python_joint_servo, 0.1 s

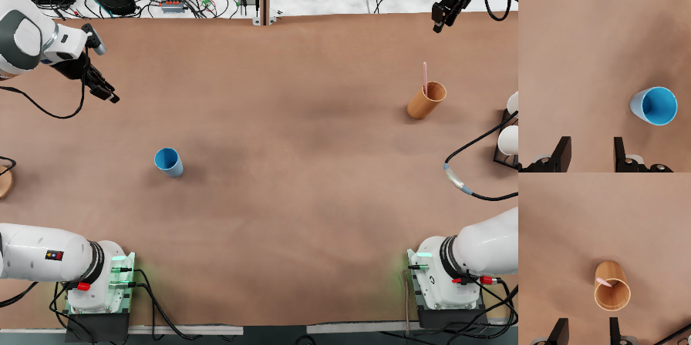R joints 3 14 4 -88 -6 94 -23, 601 -488 356, -12 -11 -99, 51 -86 3, 38. L joints -7 -18 3 -138 -17 119 62, 437 436 295, -2 -29 -96, -84 -51 17, 39. Camera -76 22 1048, 34 1 -94, -1 -100 -1
right.servo_j([0.045, 0.251, 0.066, -1.534, -0.101, 1.644, -0.401])
right.gripper.move(0.038)
left.servo_j([-0.130, -0.312, 0.055, -2.412, -0.294, 2.080, 1.078])
left.gripper.move(0.039)

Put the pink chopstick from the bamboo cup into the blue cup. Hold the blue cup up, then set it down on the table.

right.servo_j([0.061, 0.326, 0.077, -1.480, -0.162, 1.608, -0.505])
left.servo_j([-0.191, -0.345, 0.102, -2.532, -0.393, 2.167, 1.363])
left.gripper.move(0.040)
